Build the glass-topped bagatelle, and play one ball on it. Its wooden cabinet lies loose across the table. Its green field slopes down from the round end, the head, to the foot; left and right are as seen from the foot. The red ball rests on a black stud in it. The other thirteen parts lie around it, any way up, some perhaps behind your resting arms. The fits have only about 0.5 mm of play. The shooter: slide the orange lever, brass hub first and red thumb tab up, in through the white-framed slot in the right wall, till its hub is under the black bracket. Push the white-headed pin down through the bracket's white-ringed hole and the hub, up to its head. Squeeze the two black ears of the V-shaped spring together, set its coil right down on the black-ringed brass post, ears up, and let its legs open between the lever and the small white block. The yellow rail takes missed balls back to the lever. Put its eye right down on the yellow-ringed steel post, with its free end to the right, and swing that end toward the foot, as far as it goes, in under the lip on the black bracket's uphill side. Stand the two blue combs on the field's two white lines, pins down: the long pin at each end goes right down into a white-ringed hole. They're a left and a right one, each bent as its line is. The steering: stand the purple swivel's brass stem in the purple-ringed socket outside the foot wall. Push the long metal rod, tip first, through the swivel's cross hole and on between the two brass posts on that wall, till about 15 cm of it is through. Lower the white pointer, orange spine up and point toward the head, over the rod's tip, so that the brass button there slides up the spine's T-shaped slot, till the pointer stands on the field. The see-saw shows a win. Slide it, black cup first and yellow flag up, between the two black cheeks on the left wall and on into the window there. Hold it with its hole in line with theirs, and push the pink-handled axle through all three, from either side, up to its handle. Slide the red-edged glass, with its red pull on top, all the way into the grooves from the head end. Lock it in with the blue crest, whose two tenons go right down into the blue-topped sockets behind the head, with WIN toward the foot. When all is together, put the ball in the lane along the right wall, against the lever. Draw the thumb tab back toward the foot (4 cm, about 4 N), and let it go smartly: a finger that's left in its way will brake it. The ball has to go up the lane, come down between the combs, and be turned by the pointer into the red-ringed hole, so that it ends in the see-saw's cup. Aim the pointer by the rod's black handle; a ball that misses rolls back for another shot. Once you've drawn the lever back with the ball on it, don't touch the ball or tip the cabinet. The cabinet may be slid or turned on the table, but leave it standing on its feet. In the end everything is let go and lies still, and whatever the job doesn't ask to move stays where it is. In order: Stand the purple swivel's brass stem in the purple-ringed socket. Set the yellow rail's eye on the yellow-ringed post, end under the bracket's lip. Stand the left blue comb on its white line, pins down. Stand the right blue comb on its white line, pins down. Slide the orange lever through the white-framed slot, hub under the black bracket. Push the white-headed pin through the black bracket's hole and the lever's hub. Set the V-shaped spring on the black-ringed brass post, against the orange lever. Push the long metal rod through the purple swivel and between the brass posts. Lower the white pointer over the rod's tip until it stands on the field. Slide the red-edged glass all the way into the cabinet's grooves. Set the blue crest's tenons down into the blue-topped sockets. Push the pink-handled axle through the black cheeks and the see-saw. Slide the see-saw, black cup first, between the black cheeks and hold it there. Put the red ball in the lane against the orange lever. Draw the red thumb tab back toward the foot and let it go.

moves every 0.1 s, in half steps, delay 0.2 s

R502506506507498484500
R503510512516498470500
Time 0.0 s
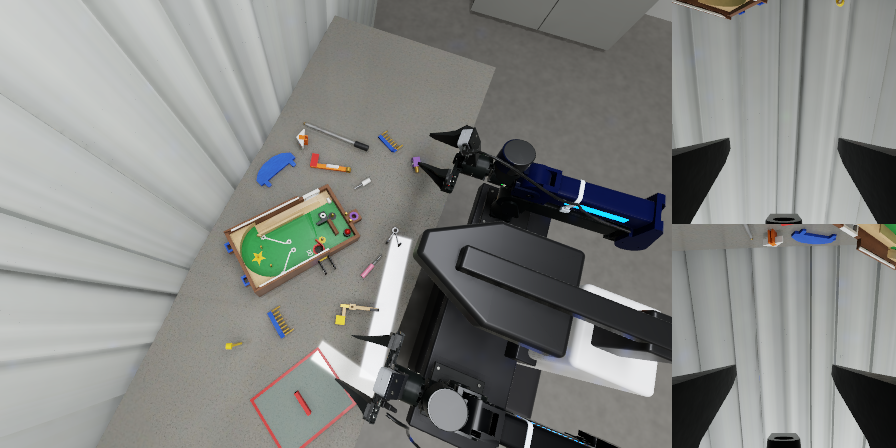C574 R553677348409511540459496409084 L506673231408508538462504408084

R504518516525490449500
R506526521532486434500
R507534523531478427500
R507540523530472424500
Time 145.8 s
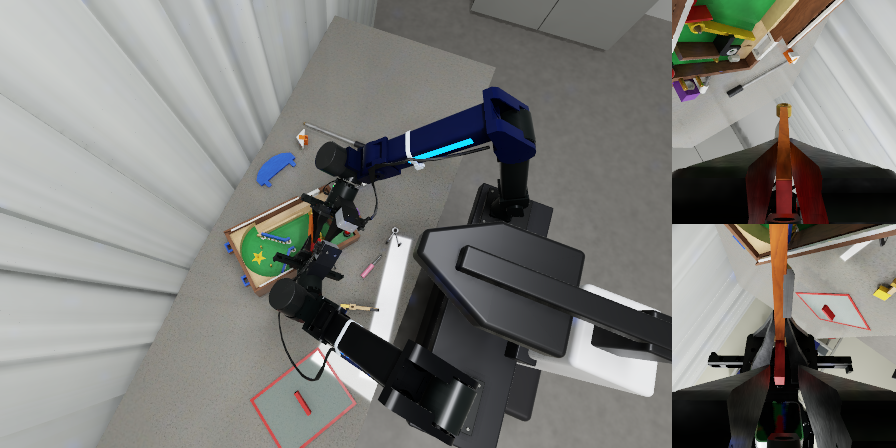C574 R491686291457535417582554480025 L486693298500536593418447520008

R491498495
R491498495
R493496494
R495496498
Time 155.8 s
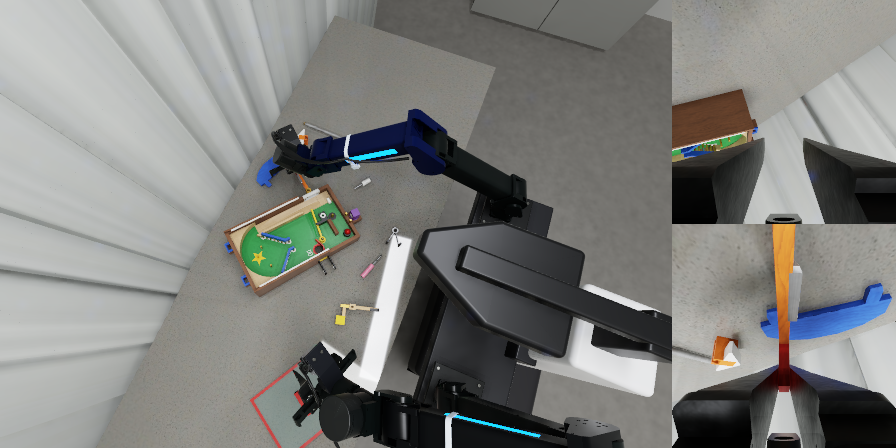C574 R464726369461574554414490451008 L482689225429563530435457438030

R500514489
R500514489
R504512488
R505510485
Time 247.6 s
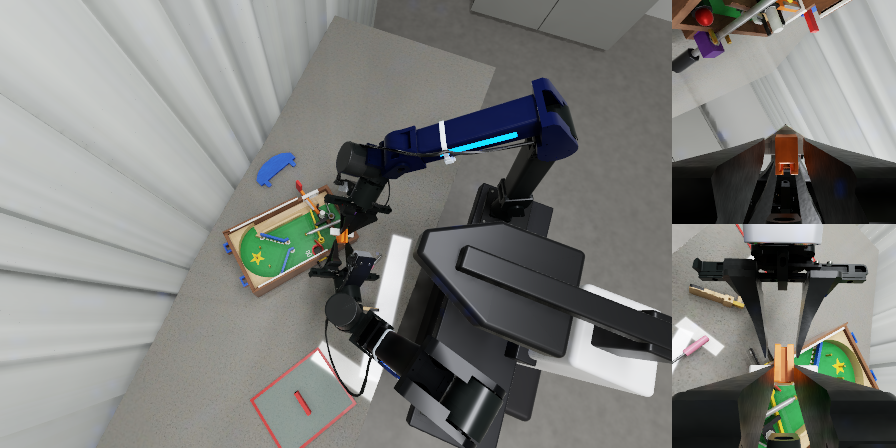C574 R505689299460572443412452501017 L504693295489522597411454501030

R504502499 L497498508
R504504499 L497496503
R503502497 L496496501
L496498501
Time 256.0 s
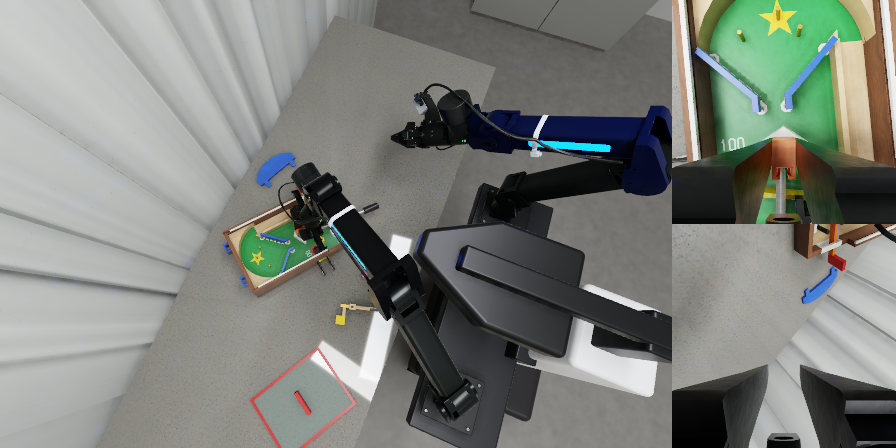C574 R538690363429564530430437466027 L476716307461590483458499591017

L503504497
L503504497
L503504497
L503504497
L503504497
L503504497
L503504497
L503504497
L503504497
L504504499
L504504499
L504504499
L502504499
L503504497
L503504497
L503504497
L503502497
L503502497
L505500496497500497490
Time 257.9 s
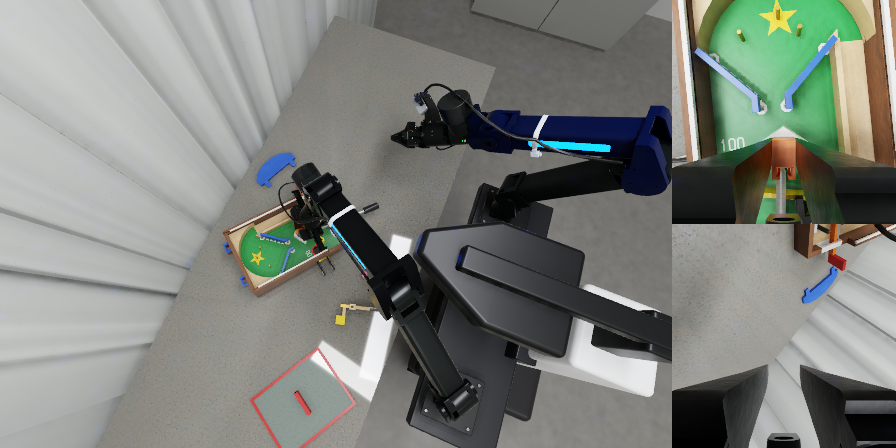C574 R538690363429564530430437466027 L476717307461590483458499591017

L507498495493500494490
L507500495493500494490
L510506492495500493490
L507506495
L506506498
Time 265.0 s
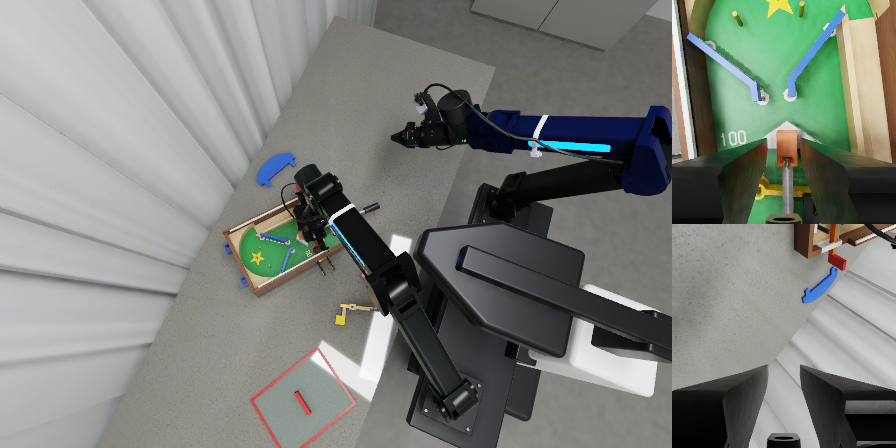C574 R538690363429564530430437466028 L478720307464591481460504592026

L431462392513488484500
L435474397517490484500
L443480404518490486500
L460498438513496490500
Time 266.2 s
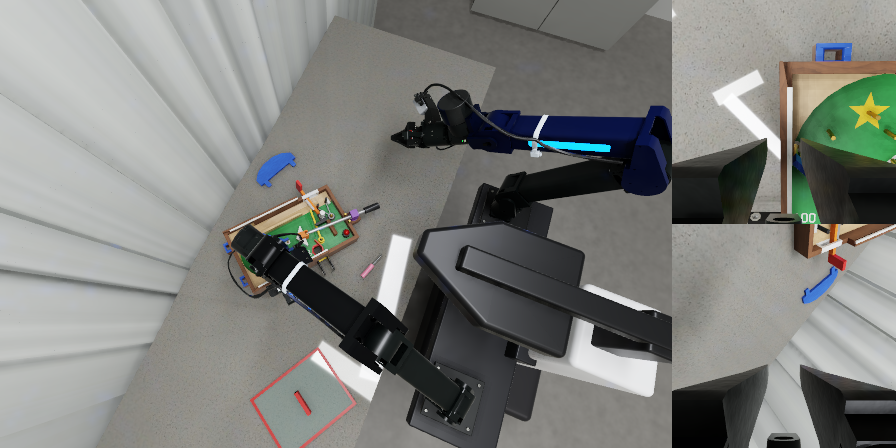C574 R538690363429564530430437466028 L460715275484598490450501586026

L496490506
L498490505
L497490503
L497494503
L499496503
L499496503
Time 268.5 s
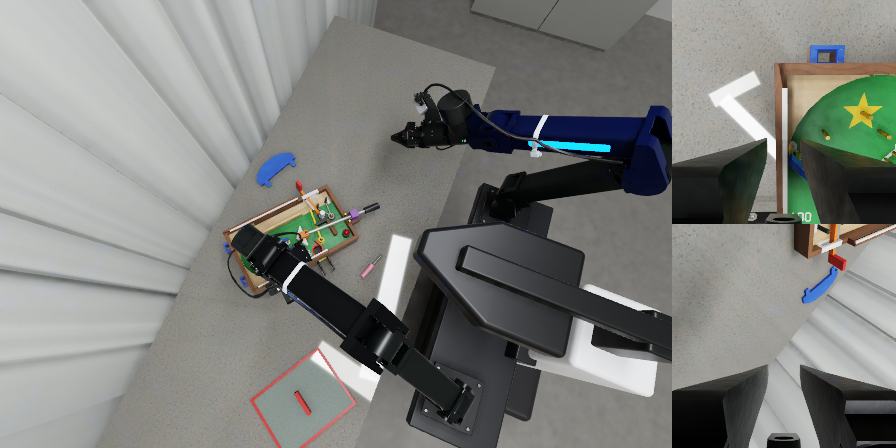C574 R538690363429564530430437466028 L460714276482598491450499586026

L500526494
L500528494
L500524494
L501520493
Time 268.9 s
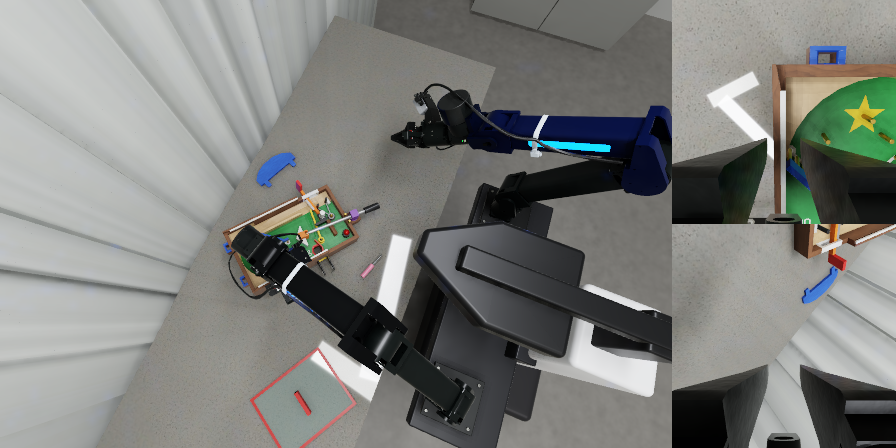C574 R538690363429564530430437466028 L459716276482598491450498586026

L502516495
L502514495
L503512497
L503512497
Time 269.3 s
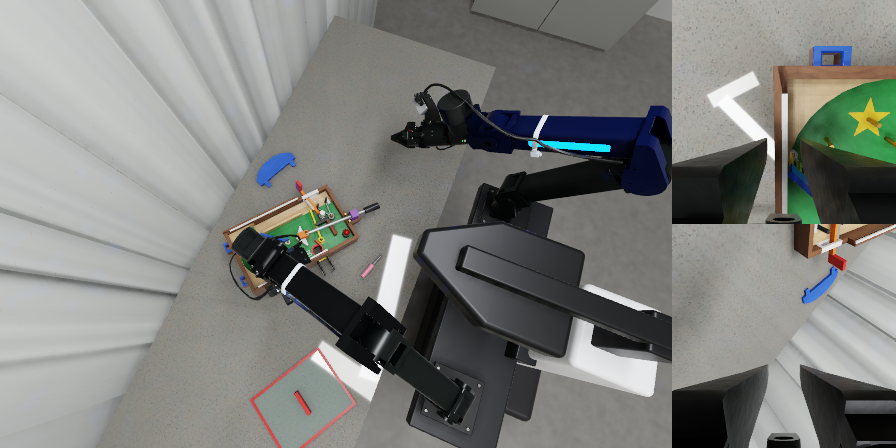C574 R538690363429564530430437466028 L459718276482598491449498586026

L502512495
L502512495
L503512497
L503512497
L502512495
L502510495
L502510495
L503510497
L503510497
L502510495
L502510495
L503510497
L503510497
L502510495
L503510497
L503510497
L502510495
L502510495
L502510495
L503510497
L503510497
L503508497
L501508497
L501508497
L501508497499500498475
L501506497499500498475
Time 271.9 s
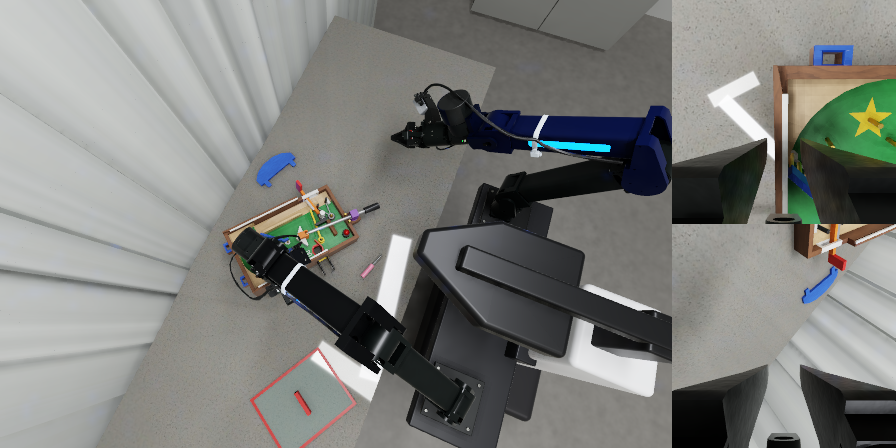C574 R538690363429564530430437466028 L459719276482598491450499586026

L501506497499500498490
L500506500499500498492
L500506500499500498491
L500506500499500498491
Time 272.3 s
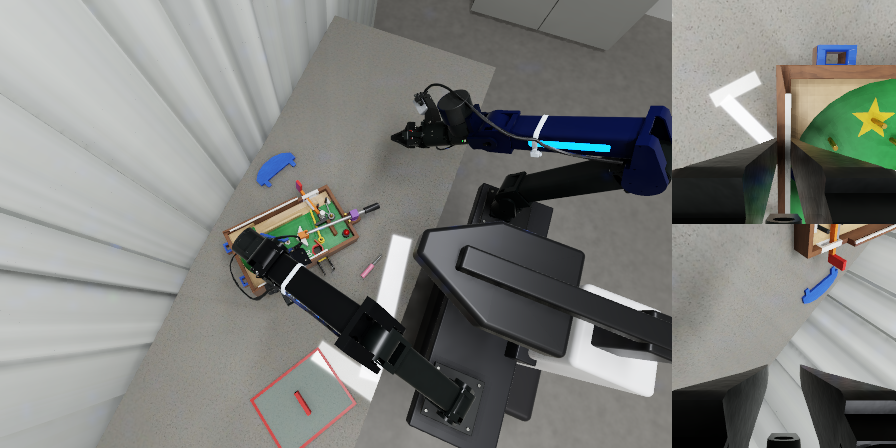C574 R538690363429564530430437466028 L459719275483598491449499586010

L500506500
L500506500
L501506497
L503506497500498500491
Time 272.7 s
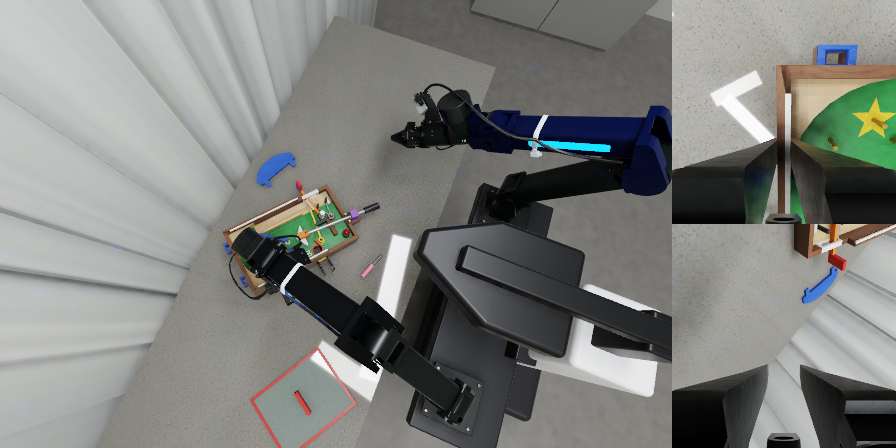C574 R538690363429564530430437466028 L459719275483598490449500586010

L509506494500496500491
L512506493500494500491
L517506489499490498491
L525506486499488496491
L529506482499484496491
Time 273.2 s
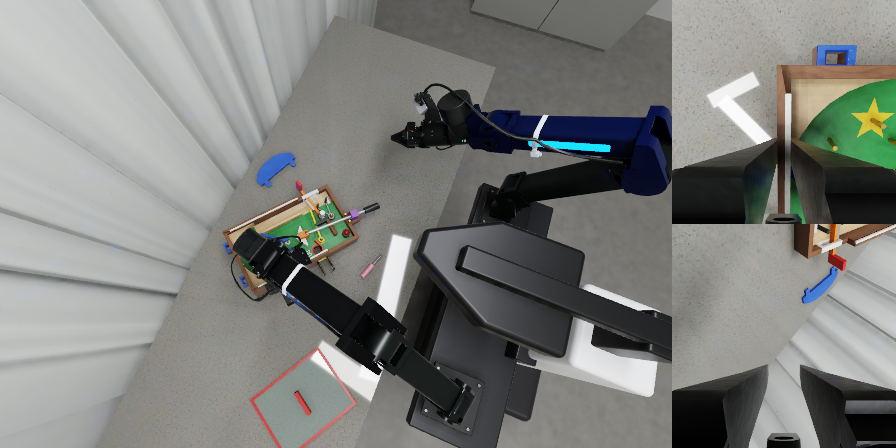C574 R538690363429564530430437466028 L459719275481598491449498586010

L534506482499482496491
L536506481498482494491
L538506481500482494491
L538506483500482494491
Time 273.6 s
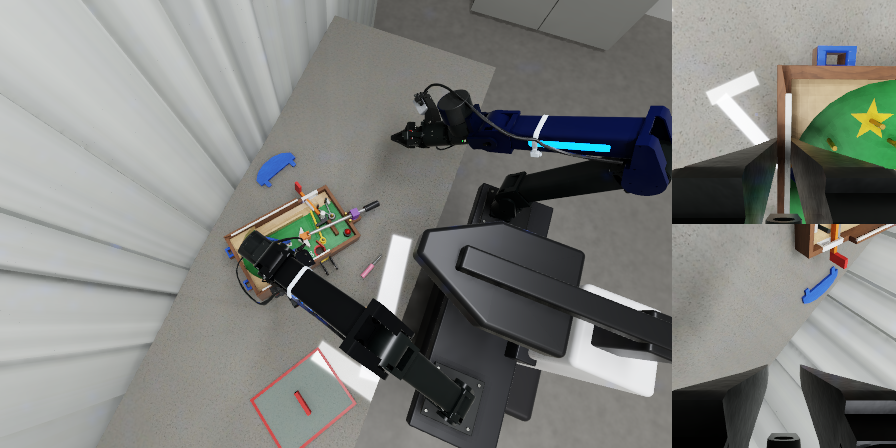C574 R538690363429564530430437466028 L462719273481598490444497583010

L539506484500482494491
L540506486500482494491
L538506487500482494491
L531506492500486496491
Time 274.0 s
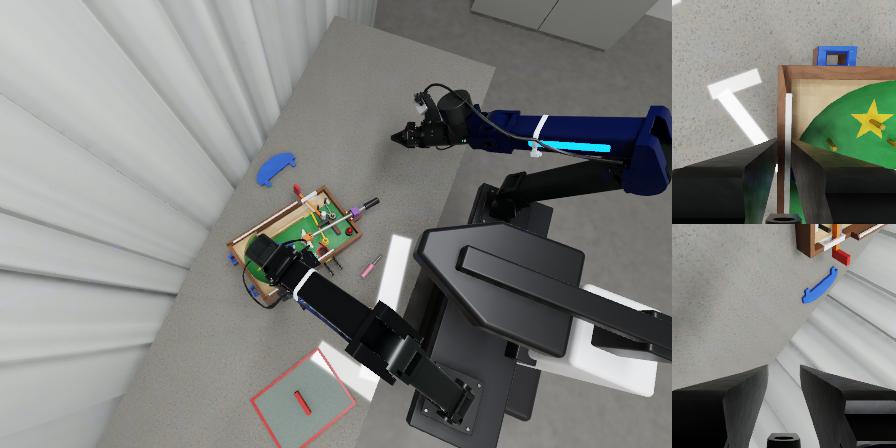C574 R538690363429564530430437466028 L467719271482598489438497578010

L529506493500488496491
L529506493500488496491
L527506493500488494491
L527506493500488494491
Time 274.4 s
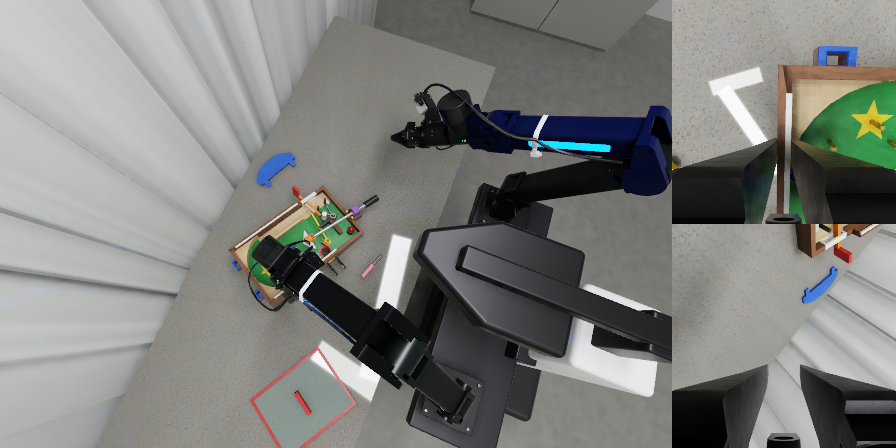C574 R538690363429564530430437466028 L470719269482598488434497575010

L530506494501488493491
L528506495501488493491
L525506497501490493491
L523506497501492493491
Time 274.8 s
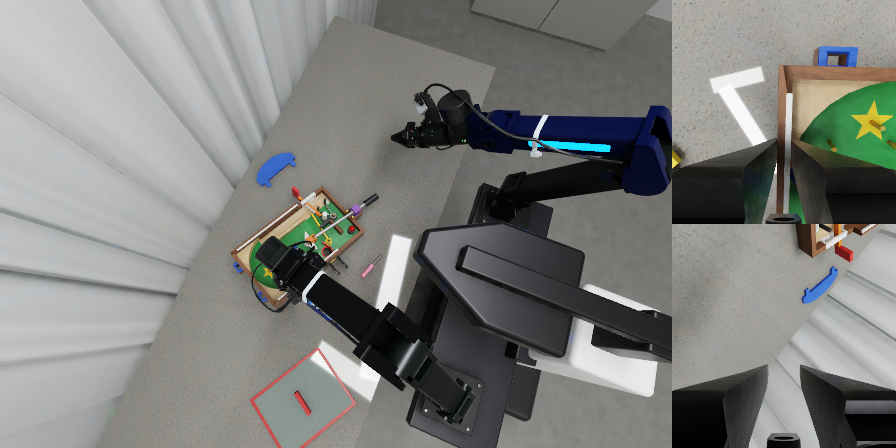C574 R538690363429564530430437466028 L471719269482598487431497572010

L521506498501492493491
L519506499501494493491
L519506499501494493491
L519506499501494493491
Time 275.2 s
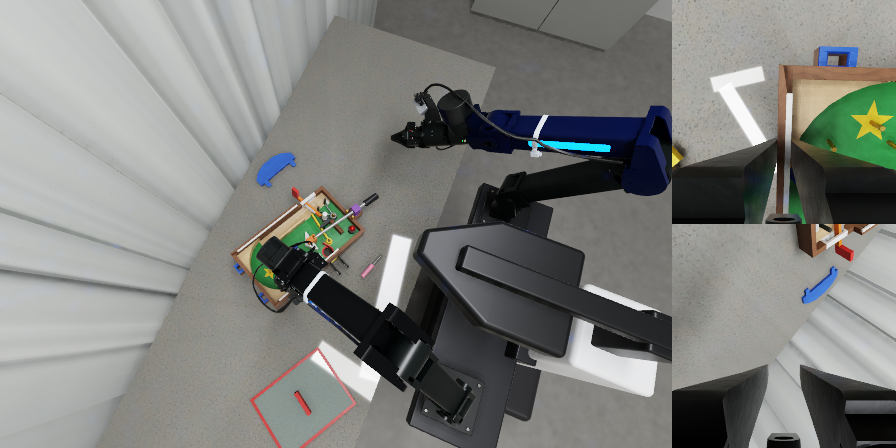C574 R538690363429564530430437466028 L472719268483598487430497572010

L519506499501494493491
L519506499501494493491
L517504500501494493491
L515504500502496495491
L513504501502496495491
L512504502
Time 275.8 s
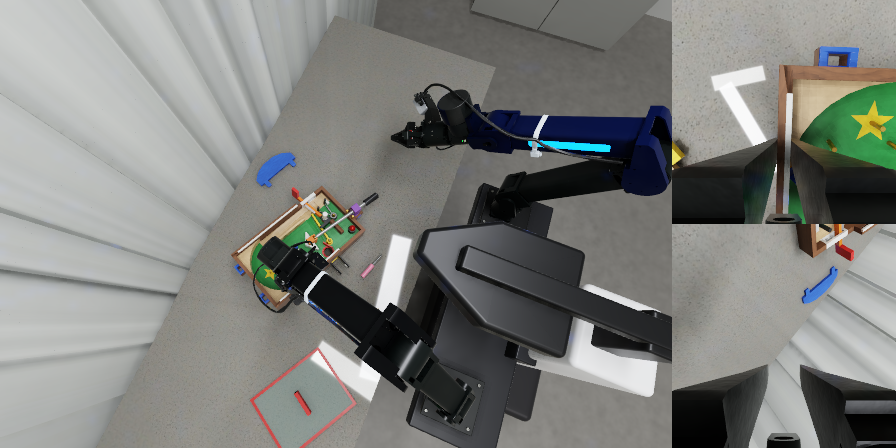C574 R538690363429564530430437466028 L473719268483598487429498571010

L512504502
L512504502
L505502502501500497491
L500500500500502500491
hold
L500500500500500500519
L500500500500500500519
L498500501500502500514
L491498499
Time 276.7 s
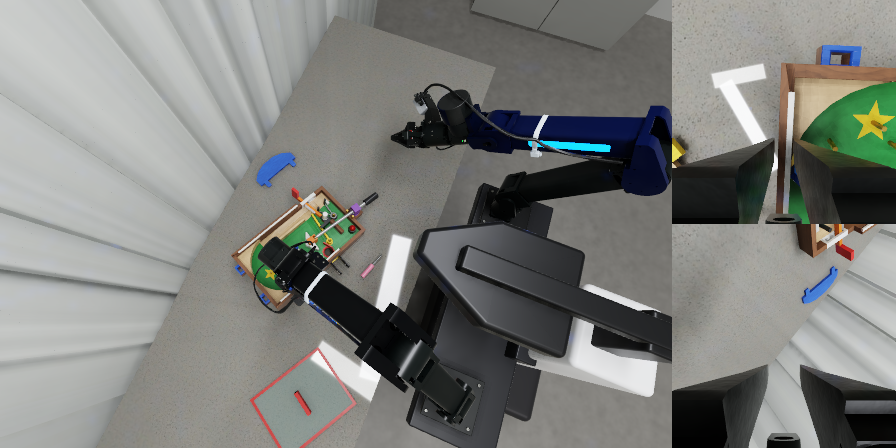C574 R538690363429564530430437466028 L474719268485598487428498569021

L490498497497504503500
L490498497497504503500
L488498498498504505500
L487496499498504505500
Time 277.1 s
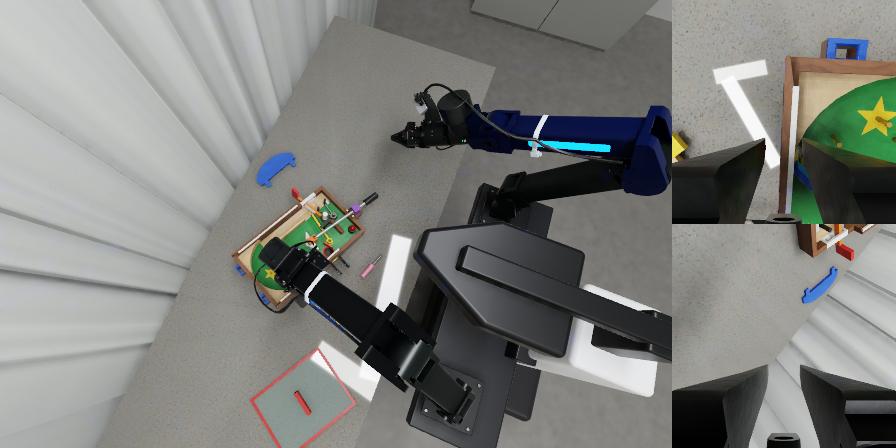C574 R538690363429564530430437466028 L475719268486598487428499569029

L487496499498504505500
L487496499498504505500
L487496499498504505500
L487496499498504505500
L488498498498504505500
L493498499
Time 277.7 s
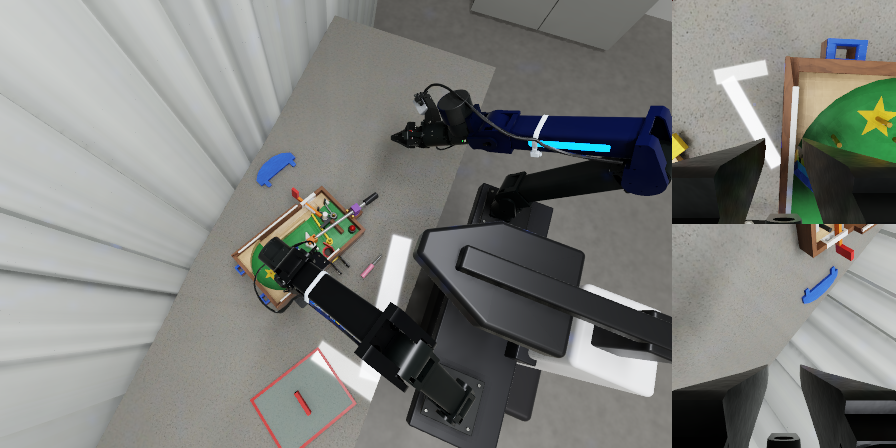C574 R538690363429564530430437466028 L474719268486598487428499569029

L496500500
hold
hold
L497488499
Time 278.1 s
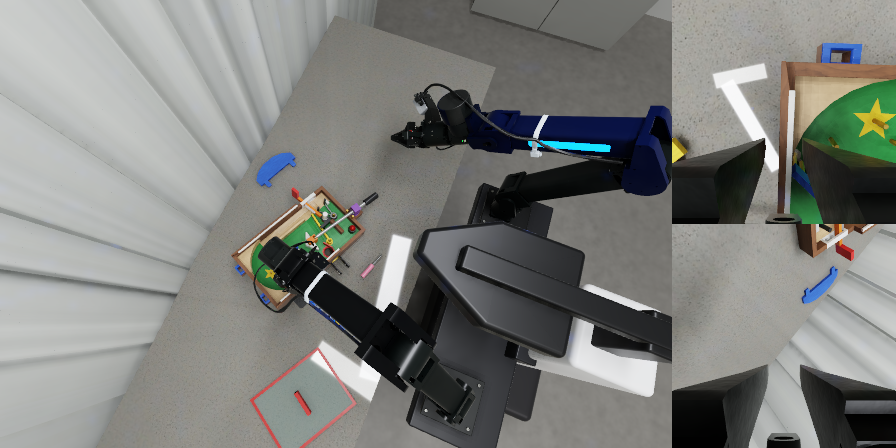C574 R538690363429564530430437466028 L473719268484598487429498570029

L497474499
L500458494502498499500
L501446487
L505458453509486490500
L509478419517476483500
L515500386526462479500
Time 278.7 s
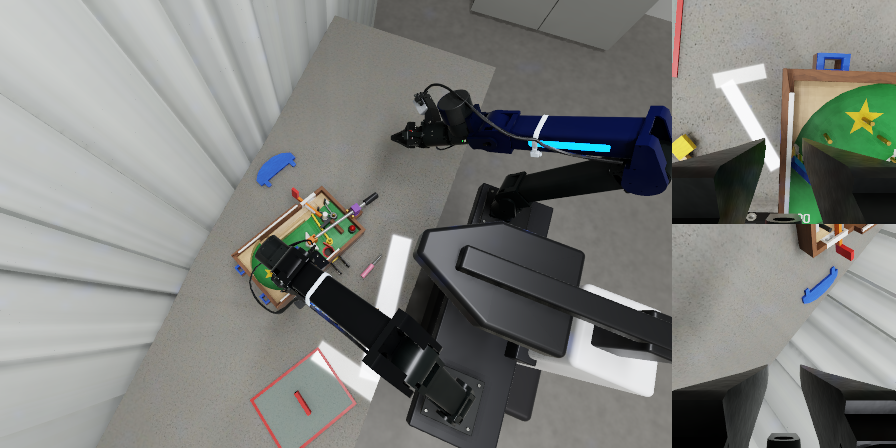C574 R538690363429564530430437466028 L473712267485598488428498569029

L521512380532454479500
L519518385538446483500
L516520388540442488500
L514522395539436495500
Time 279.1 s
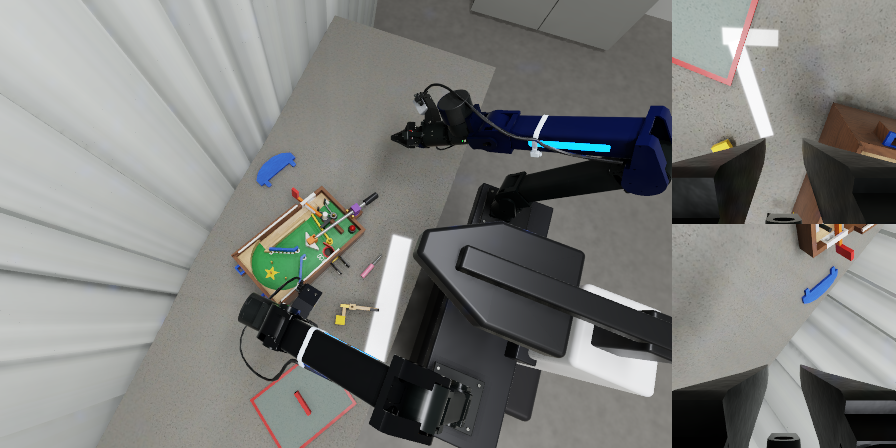C574 R538690363429564530430437466028 L476712243501600501412500547029

L512524400538434498500
L508526406538432502500
L504526408536430505500
L500526408532428509500
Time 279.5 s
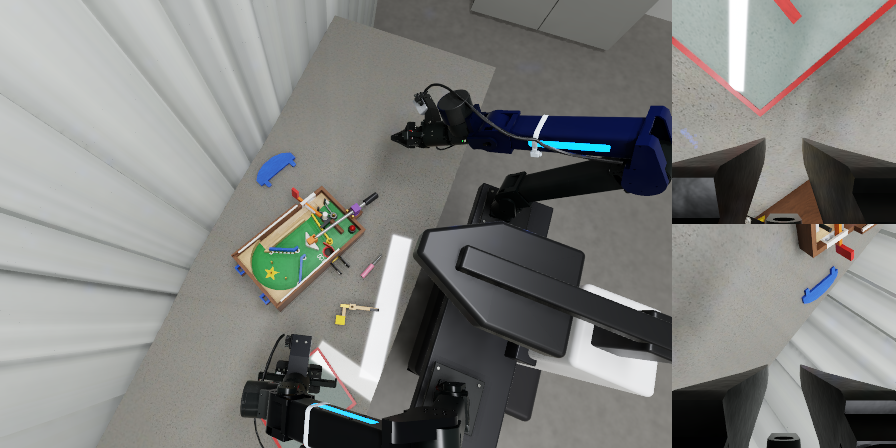C574 R538690363429564530430437466028 L480718220500597525400499505029

L497526406528428510500
L494530421523436510500
L491536435521446509500
L487536468514468507500
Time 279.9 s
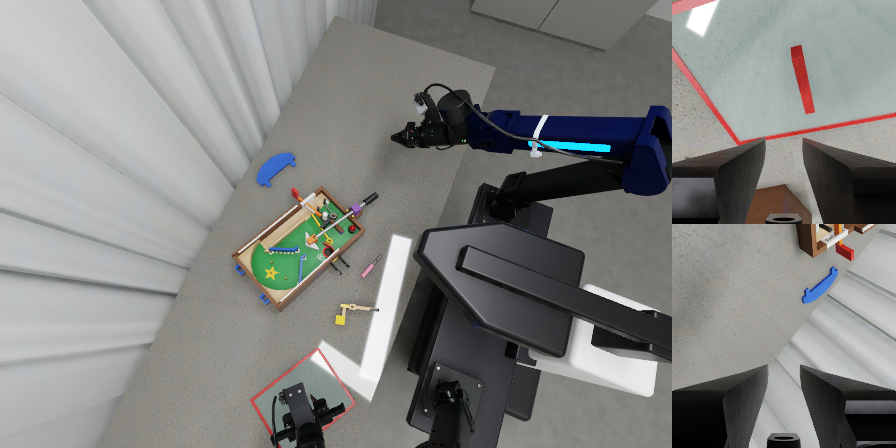C574 R538690363429564530430437466028 L482725200481591538409499458029

L486534493507484506500
L488520507504494505500
L491510506
L493500505
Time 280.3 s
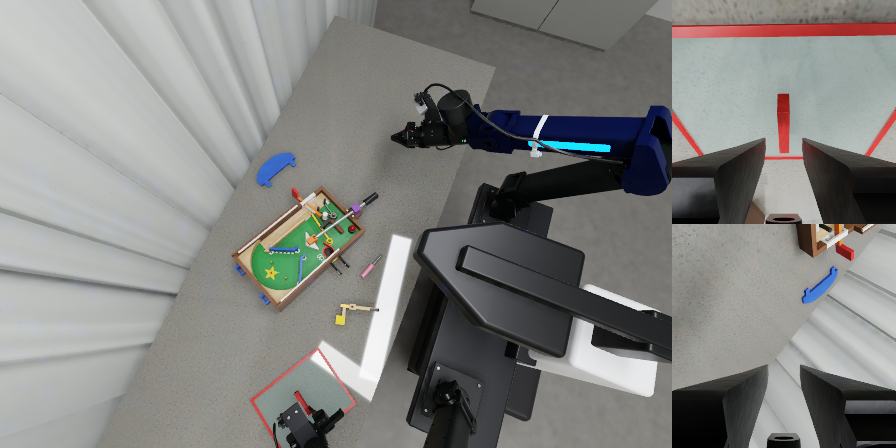C574 R538690363429564530430437466028 L481732194471587539419500441029

L498498505
L498496505
L498496505
L498496505
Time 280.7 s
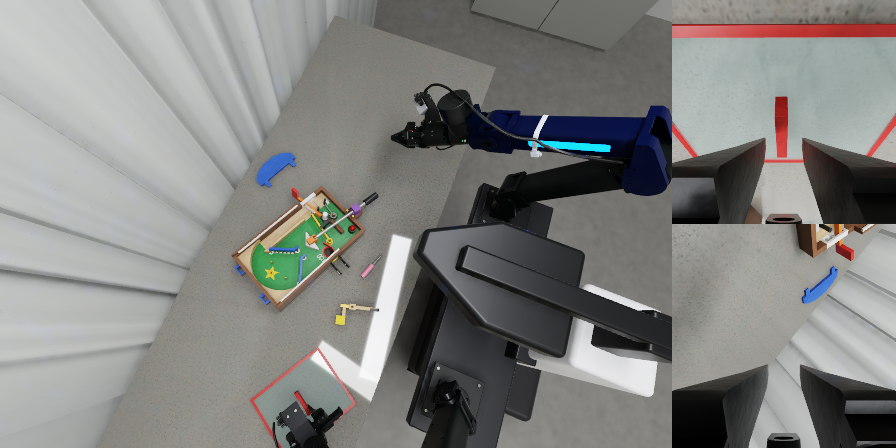C574 R538690363429564530430437466028 L480733194471587539420500440029

L497496503
L497496503
L499498503
hold
hold
L498496501
L499498503
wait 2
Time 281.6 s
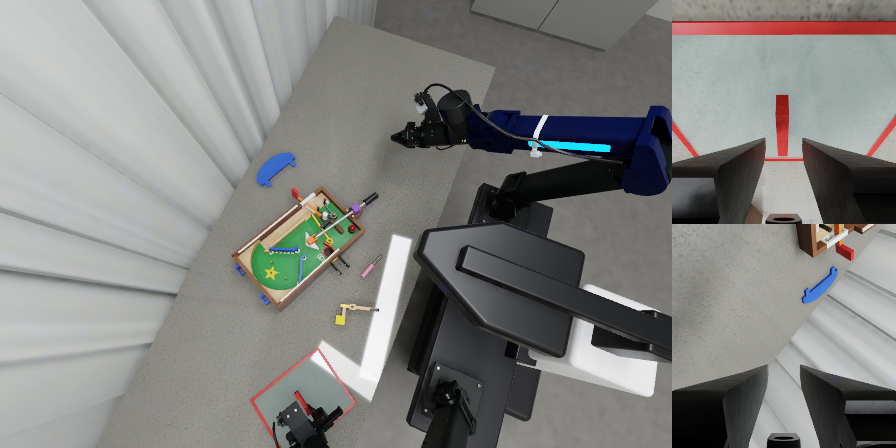C574 R538690363429564530430437466028 L480733194470587540420500440029

L494508507
L492518512
L493520514
L495516509
L493514505
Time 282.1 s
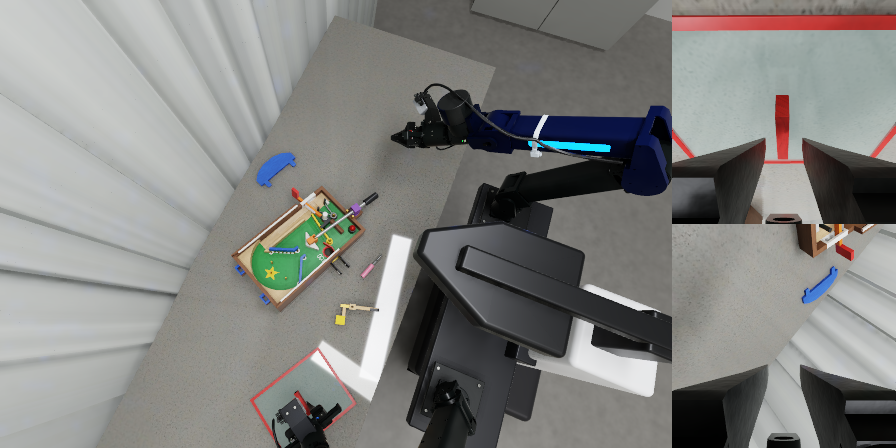C574 R538690363429564530430437466028 L480735196470587540420500440029

L495514504
L494514507
L495510504
L496508501
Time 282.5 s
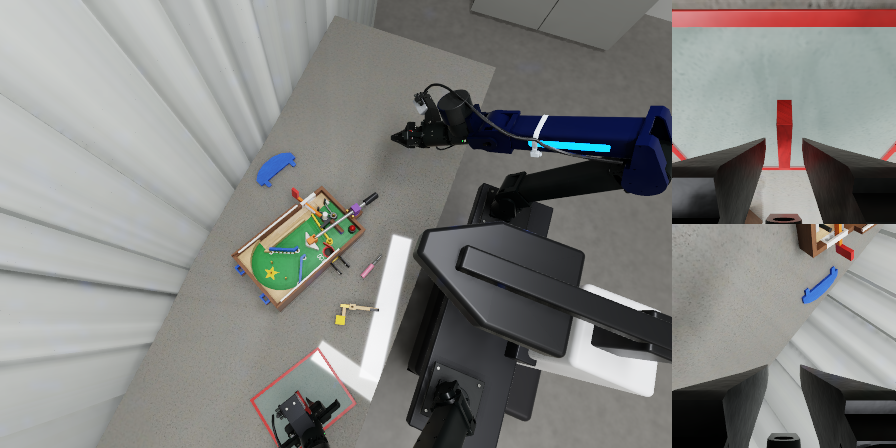C574 R538690363429564530430437466028 L479738197470586540420500440029

L496508501
L496506501
L497504499
hold
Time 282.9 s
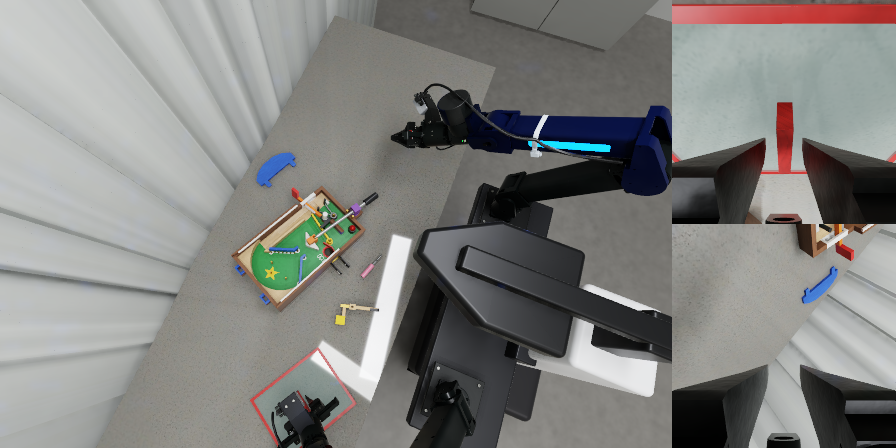C574 R538690363429564530430437466028 L478739198470586540420500440029

hold
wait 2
L499500498498500501472
L499500498498500501472
L501500497500500500487
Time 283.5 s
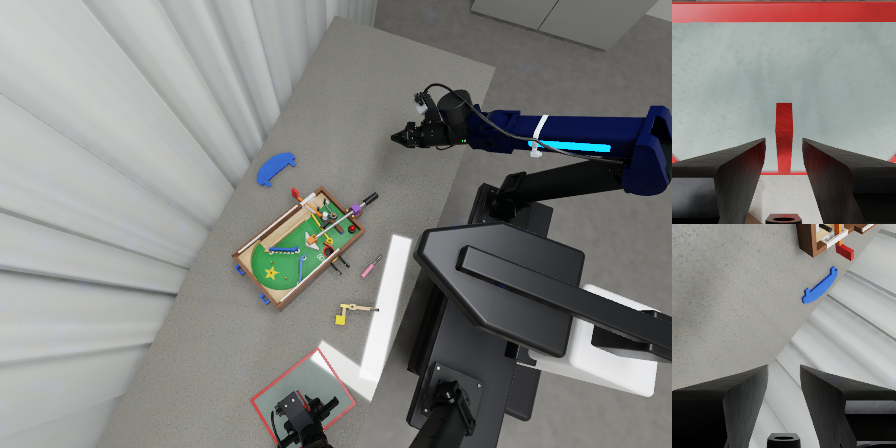C574 R538690363429564530430437466028 L478740198470586540420500440021

L501500497500500500492
L500500500500500500492
L501500502500500500491
L500496500
L500492500
L502494499
L500494500
L498494501
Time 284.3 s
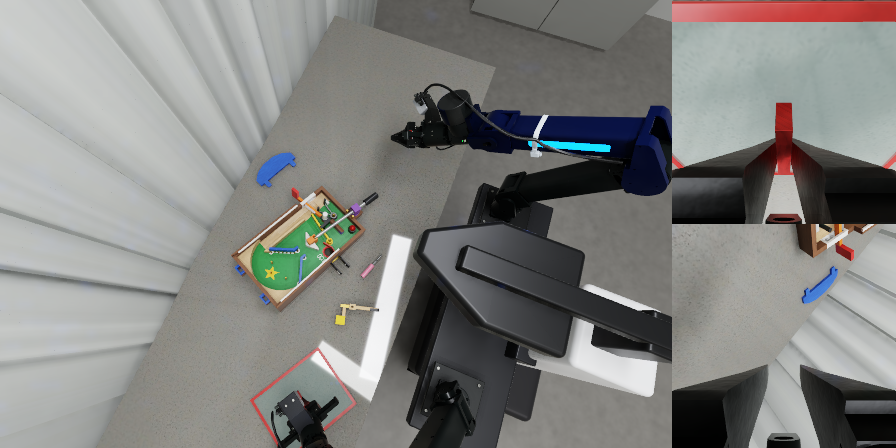C574 R538690363429564530430437466028 L478740198470586540420500440010

L500494500
L500494500
L498494501
L499494503
L499494503
L498494501
L500494500
L500494500
L498494501
L498494501
L498494501
L498494501
L498494501
L498494501
L498496501
hold
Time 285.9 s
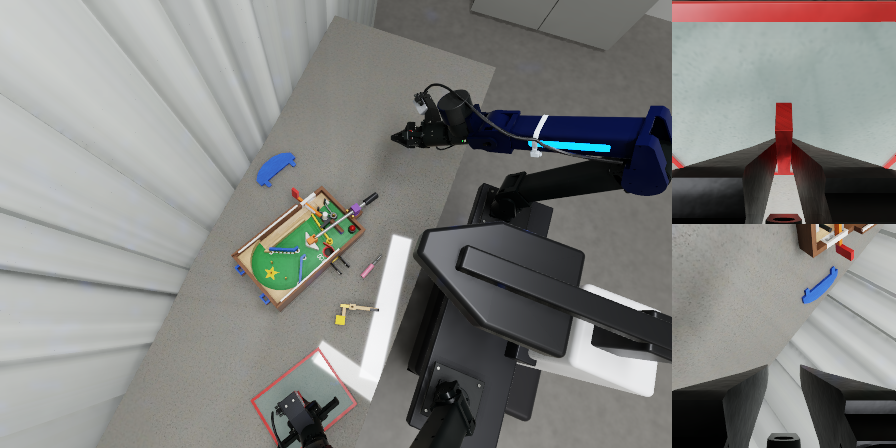C574 R538690363429564530430437466028 L478739198470587540420500440010

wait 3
L499486503
L499472503
L487456505498502501491
L478450511
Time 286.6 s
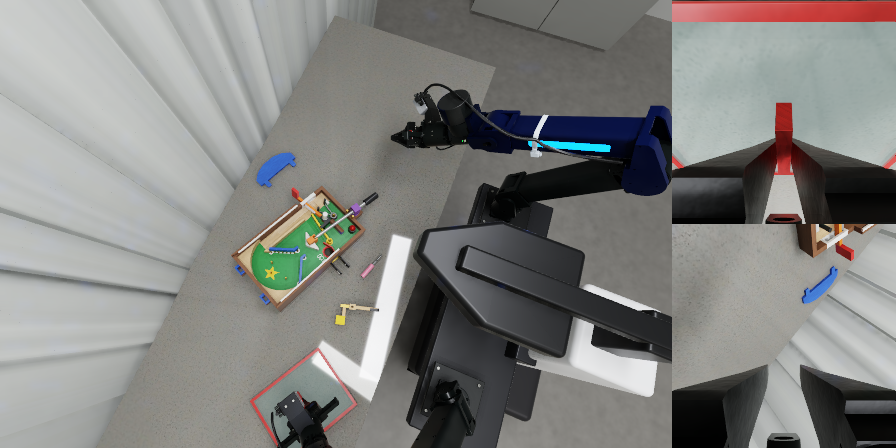C574 R538690363429564530430437466028 L478738198470587540420500440010

L441454524495500498491
L412462537494498496491
L392466554493496499491
L393470562493494499491
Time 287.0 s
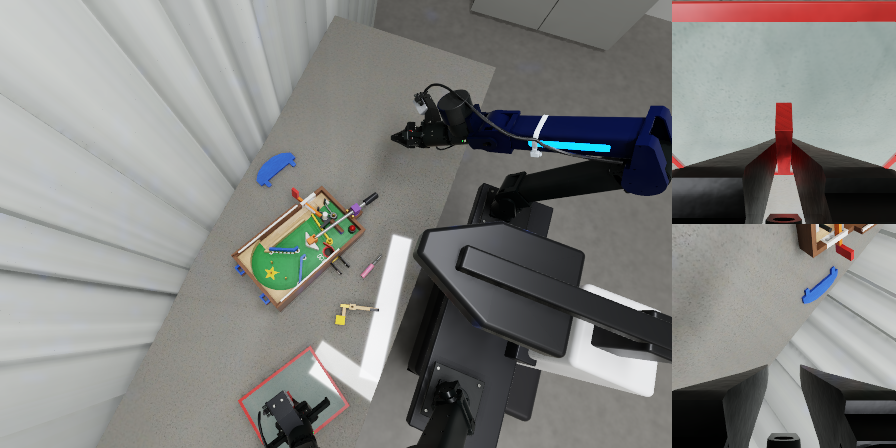C574 R538690363429564530430437466028 L470728201470587538419498441010

L397470571493492499491
L399466577494490500491
L407464586496488501491
L411464591497488503491
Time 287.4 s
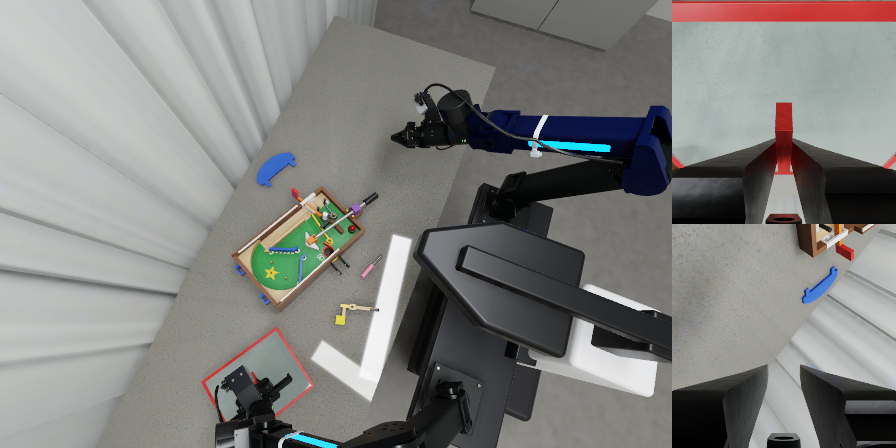C574 R538690363429564530430437466028 L449721214468589534420494440010

L420462596499488503491
L424458601500488504491
L437462601500486506491
L445466599501486508491
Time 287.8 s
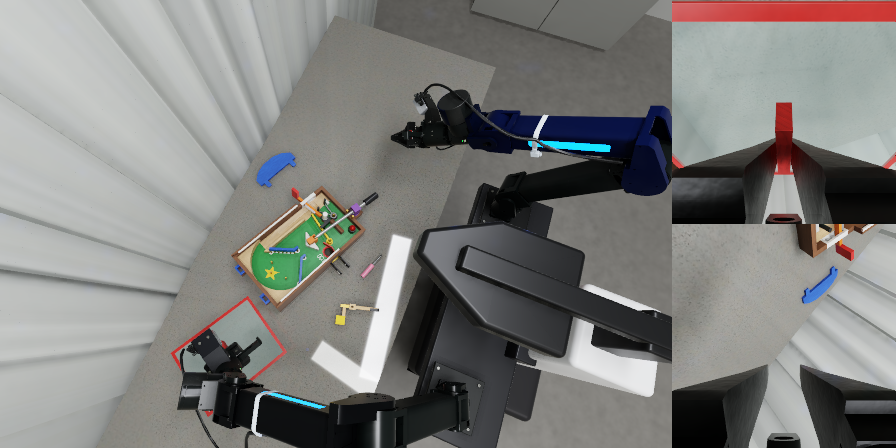C574 R538690363429564530430437466028 L432713234465588532423492437010

L466488572500488506491
L481506544500490504491
L486514514499492503491
L482510498498494505491
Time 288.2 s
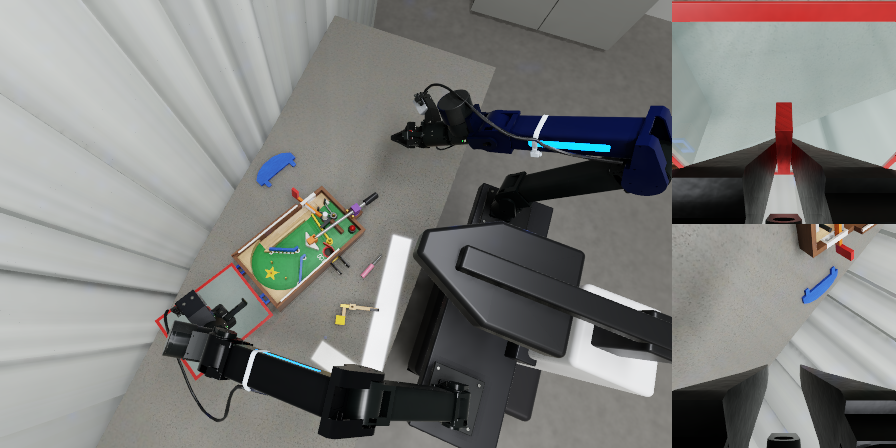C574 R538690363429564530430437466028 L426708253461586532426491434010

L481500497499496507491
L482496498499496507491
L484498498499496507491
L483498496499496507491
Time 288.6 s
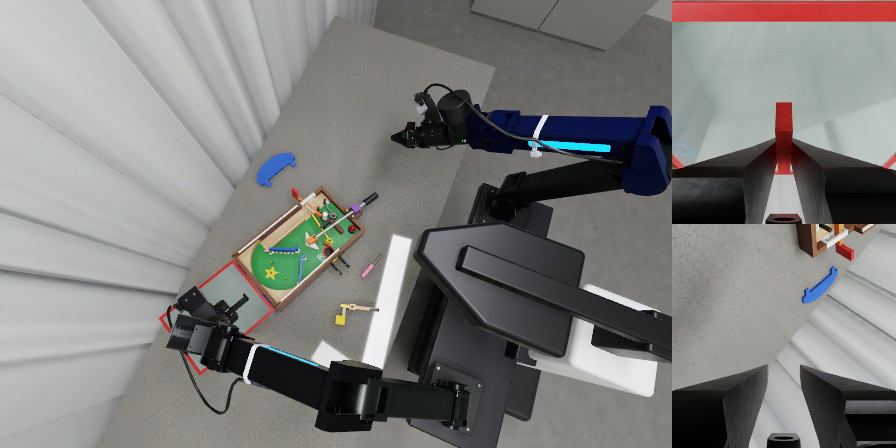C574 R538690363429564530430437466028 L426710254462587531427492432010

L485498495499498507491
L485496495498498505491
L486496497498498505491
L486496497498498505491
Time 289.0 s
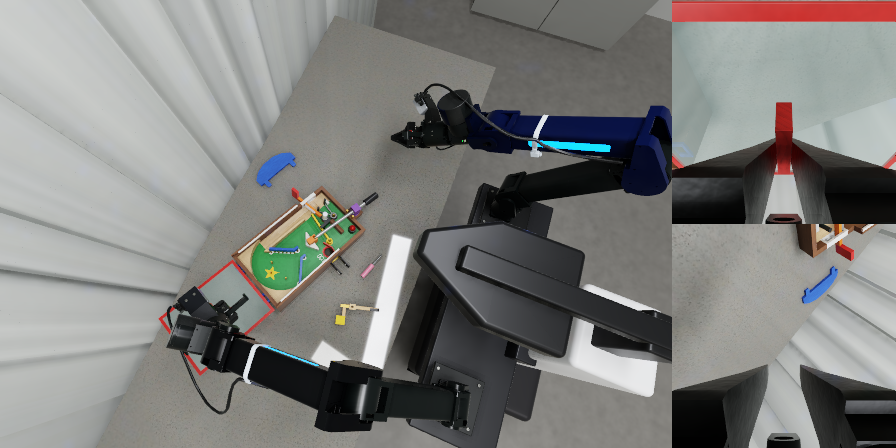C574 R538690363429564530430437466028 L426711254461587531427492432010

L486498497498498505491
L486498497498498505491
L486498497498498505491
L485498495498498505491
L488498496
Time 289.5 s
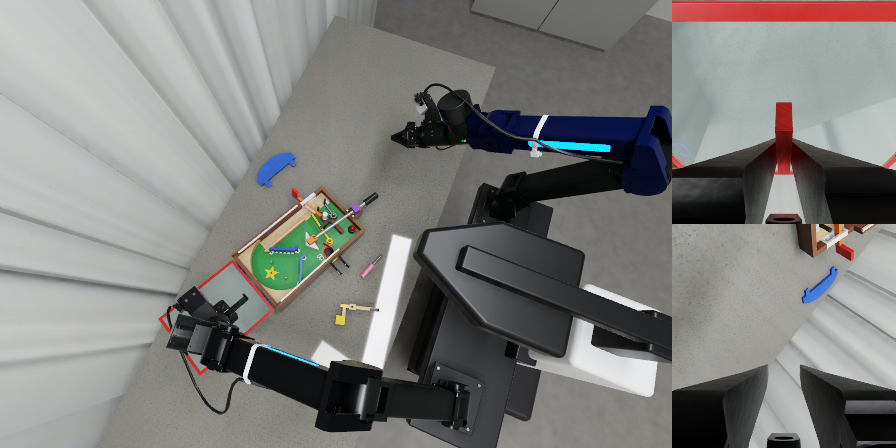C574 R538690363429564530430437466028 L425710254461587531427492432010

L491498499
L494498500
L493498499
L493498499
L493498499
L493498499
L493498499
L494498500
L494498500
L496498500
L496498500
L496498500
L493494499
L490492497501498504491
L499494503
